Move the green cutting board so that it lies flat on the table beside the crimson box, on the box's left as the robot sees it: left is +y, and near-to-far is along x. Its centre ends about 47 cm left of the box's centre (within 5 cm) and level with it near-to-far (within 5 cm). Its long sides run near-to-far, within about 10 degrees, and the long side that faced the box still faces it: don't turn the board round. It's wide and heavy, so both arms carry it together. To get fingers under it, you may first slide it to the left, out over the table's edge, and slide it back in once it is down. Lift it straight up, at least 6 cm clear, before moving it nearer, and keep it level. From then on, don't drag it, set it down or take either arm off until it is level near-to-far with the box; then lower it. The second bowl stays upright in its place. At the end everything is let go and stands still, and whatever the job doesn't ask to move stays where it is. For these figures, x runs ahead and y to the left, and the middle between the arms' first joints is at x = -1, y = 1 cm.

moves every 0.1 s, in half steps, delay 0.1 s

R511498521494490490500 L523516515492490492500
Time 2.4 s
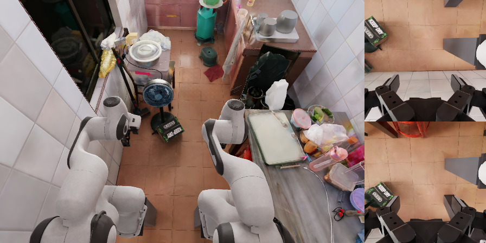C559 R557740364499600500494500400085e552656247 L432741368502600498495499400085e427656252

R522498539489480477500 L545532532483480481500
R531498559483470467500 L566546547475472475500
R533500572478464463500 L575558559469470471500
R535504578474462463500 L579564568467468469500
R537504578472462463500 L581564572465466468500
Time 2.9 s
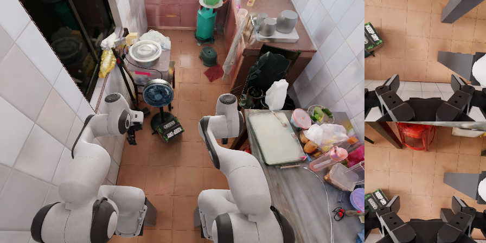C559 R561738372517599497509495401085e551652256 L442747373517598489508487401085e427652265

R539504578472464463500 L579562574465466468500
R541502576472464461500 L579560574467466471500
R541500576472464461500 L577560573467466471500
R541498576472464461500 L577560571467466471500
R541496576472466461500 L577560571467466471500
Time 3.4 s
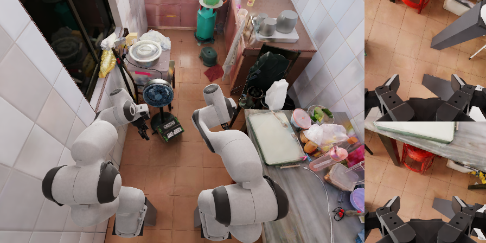C559 R568738385542590491528478406085e550648275 L456757383539589477523466409085e428648290

R541496576474466461500 L577560569467466471500
R541498576474466463500 L579560568465466470500
R539498576474466463500 L579560568465466468500
R535498568475470467500 L579558566465468468500
R529498559477474469500 L579556566465468468500
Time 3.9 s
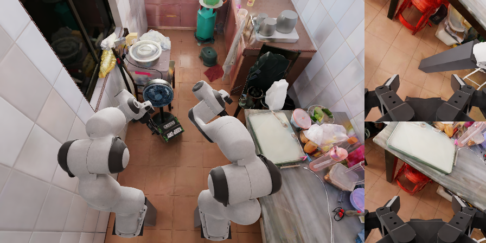C559 R574737398564577493540459418085e550648289 L470767394561575473533446423085e430652311

R524498545483482477500 L570550557469474473500
R518498535485486481500 L562544551471478475500
R513498521489492487500 L548532540477484481500
R509498512490496492500 L539522532483486485500
R506498506492498494500 L525510521488492489500
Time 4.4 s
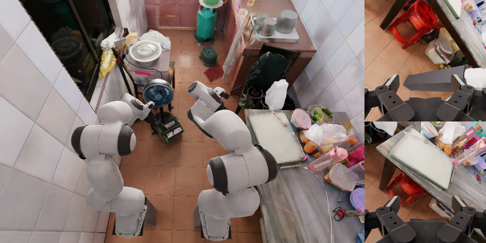C559 R577737403571570494542451424085e550649297 L480775402574562473534431436085e432658326

R506498504494498496500 L517502513490494492500
R506498504494498496500 L512496507492498494500
R506498504494498496500 L510496504494498496500
R504500504 L508496504494498496500
R502502504 L508498502494498496500
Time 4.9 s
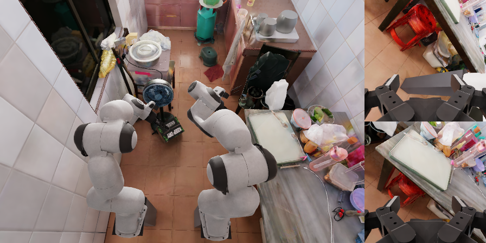C559 R577737404573569494542449425085e550649297 L481775403575560473534430438085e433659329

L506500502496498496500
L504502502
hold
hold
hold
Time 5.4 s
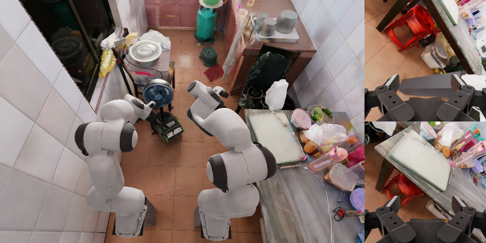C559 R578737404573568493542448426085e550649299 L482776404577558473534428440085e433660330

hold
hold
hold
hold
R528512499496496500460 L512506507496498496490
R554526500492490502460 L523512515492494494490
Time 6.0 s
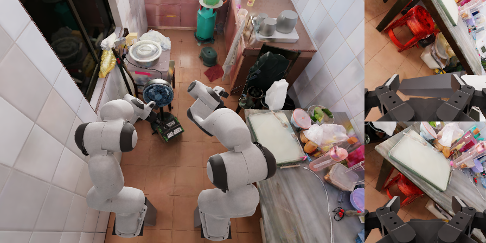C559 R578737404573568493542447426081e551649299 L483775404577558473533427440082e433660331

R578540503490486504460 L533520521490492492493
R588554504488482505460 L539526528488490489500
R592560504488480505460 L541528530486490489500
R588562504488480505460 L541528532486490489500
R584562506488480505460 L539528532486490489500
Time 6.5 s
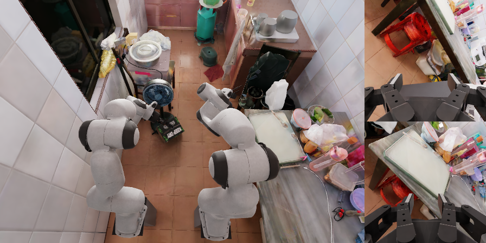C559 R594743405573568493548441435031e553650301 L490778408582551475532422447075e434664336

R580560506488480505469 L539528532486490489500
R580560506490478508479 L539528532487488487500
R554546504494484506489 L527520523490492492500
R554546504494484506500 L527520523490492492500
R558548505492484506500 L529520525488492491500
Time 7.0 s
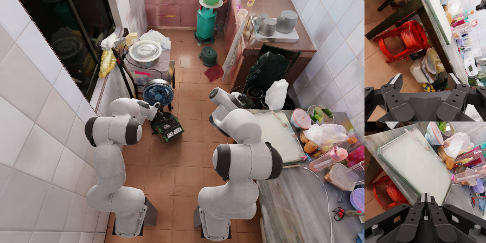C559 R609751406573568495555437445001e557651304 L496783412587543477529416454075e435670343

R568554507490480508500 L535520530488490489500
R580560506490480508499 L539526530486490489500
R584562506488480507499 L539528530486490489500
R584564506488480507499 L541530530486490489500
R582562510488480507499 L541528530486490489500
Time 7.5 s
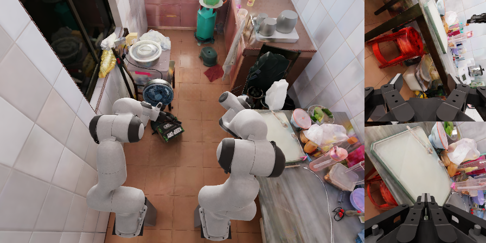C559 R624759406572569497561434457001e561652309 L503786417591535480526411462075e435675348

R579560516490480506499 L541528532486490489500
R581558520490480506499 L539528532486490489500
R581560520490482506499 L539528532486490489500
R583562520490482506499 L539528532487490487500
R585562520490480506499 L539528530487490487500
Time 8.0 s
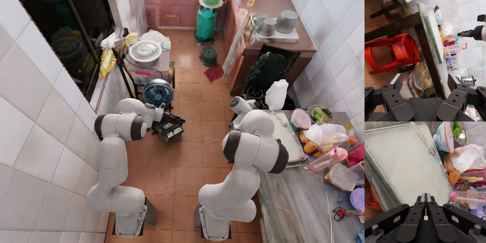C559 R639769406571570498567432470001e567656316 L511790422595527485522407471075e436682354

R585562522490480506499 L541530530487490487500
R585562522490480506499 L541530530486490489500
R583562522490482506499 L541530530486490489500
R583564522492482506499 L541530532486490489500
R583566522492480506499 L541530532486490489500
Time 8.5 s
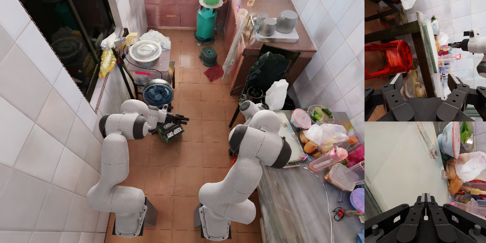C559 R655778407570572499570431483001e575662323 L518793427598518490516403480075e437690358

R583568522492480506499 L541532532486490489500
R559550521494486504499 L529526523490494494500
R559552521494486504499 L531526521490494494500
R559554525494484504499 L533526523490492492500
R569560523494482504499 L539528528488490491500
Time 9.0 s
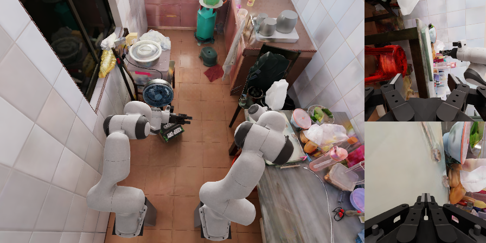C559 R667788407569573500573432494001e583669330 L524796432599511495510401487075e438698362

R571568519494484504499 L547536532486488489500
R565568517496486504499 L549540532484488489500
R551558518498488504499 L543538530486490491500
R535550520500490502499 L541538528488490493500
R525542521502492502499 L537536526490492496500
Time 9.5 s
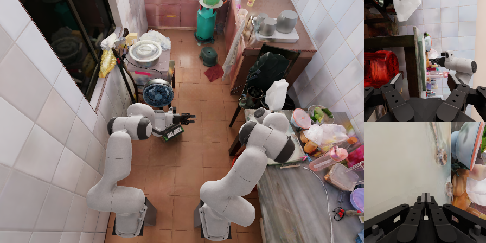C559 R678799408567574500574433502001e589677334 L531800436600502501502400495075e440706365

R515530519504492502499 L531530521492494498500
R507526514504494502499 L525528515492496500500
R502524508504494502499 L521526513494496502500
R500520506 L520524509496496504500
R496520504 L518522505496498504500
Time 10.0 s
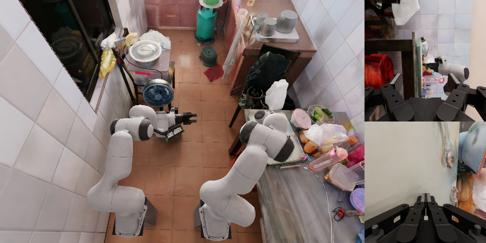C559 R679803408567574501574433505001e591681337 L534802440600497505497400499075e440711366

R494518504506498500499 L514520503498500506500
R492518502506500500499 L512520501498500506500
R490518502508502500499 L512520499498500508500
R490518502508502502499 L512520497498500508500
R490518502508502502499 L510516496500500506500
